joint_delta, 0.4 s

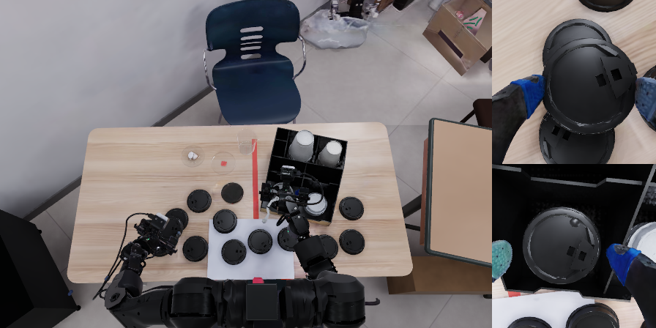R joints 22 3 -23 69 12 -29 -58, 374 -88 97, 48 -5 -87, -13 -99 -2, 85. L joints 2 -57 33 59 -37 -30 -7, 254 311 58, 57 -34 -74, -51 -86 -1, 75. Camera -20 46 1293, 38 0 -92, -1 -100 0

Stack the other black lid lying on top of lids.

R479539501572501503458501 L534482491600455561556488
